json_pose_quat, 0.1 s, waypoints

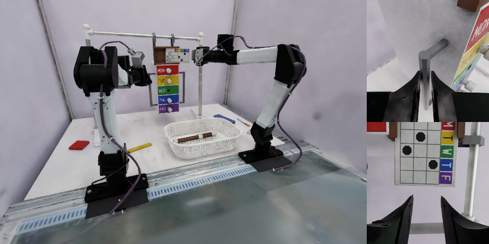R 420 -136 413, 74 67 1, -2 0 100, 37. L 444 109 289, 69 -72 0, -72 -69 0, 12. Camera -499 243 456, 86 -30 -40, -33 -94 0
{"right": {"position": [0.420, -0.136, 0.413], "rotation": [0.291, 0.280, 0.645, 0.649], "gripper": 0.037}, "left": {"position": [0.444, 0.109, 0.289], "rotation": [0.276, 0.650, -0.276, 0.652], "gripper": 0.012}}

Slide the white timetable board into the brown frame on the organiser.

{"right": {"position": [0.421, -0.103, 0.412], "rotation": [0.291, 0.284, 0.645, 0.647]}, "left": {"position": [0.443, 0.108, 0.287], "rotation": [0.273, 0.651, -0.276, 0.652], "gripper": 0.000}}
